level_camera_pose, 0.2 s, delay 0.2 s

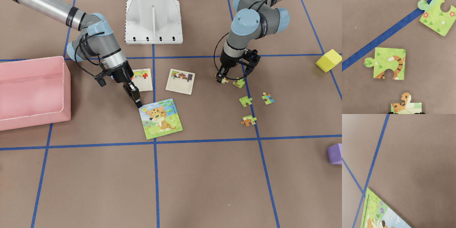R -95 798 401, 41 71 -58, -41 71 58, 0. L 252 803 544, 1 100 0, -54 0 -84, 38. Camera 815, 4 91 41, 100 -4 0
R476699350541571442459571558000 L563701386501600500446500416038

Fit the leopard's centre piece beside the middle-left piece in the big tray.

L561698385501600500444500417000
